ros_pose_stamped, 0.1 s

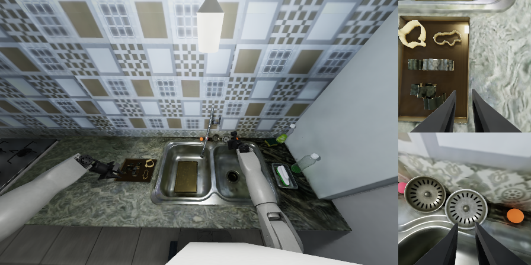R 738 -192 62, 80 22 -56, 26 -97 0, 24. L 428 562 96, 1 -46 -89, -100 0 -1, 23. Base. Camera 156 59 805, 67 0 -74, 1 -100 0
right_pose: {position: {x: 0.7381, y: -0.1919, z: 0.0622}, orientation: {x: -0.875, y: -0.114, z: -0.467, w: 0.063}}
right_gripper: {position: 0.0244}
left_pose: {position: {x: 0.4278, y: 0.5617, z: 0.0959}, orientation: {x: 0.687, y: -0.687, z: 0.172, w: 0.163}}
left_gripper: {position: 0.0230}
base: {forward: 0.0000, left: 0.0000, turn_left: 0.000}

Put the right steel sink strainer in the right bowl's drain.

right_gripper: {position: 0.0257}
left_pose: {position: {x: 0.4269, y: 0.5614, z: 0.0950}, orientation: {x: 0.687, y: -0.687, z: 0.172, w: 0.163}}
left_gripper: {position: 0.0236}
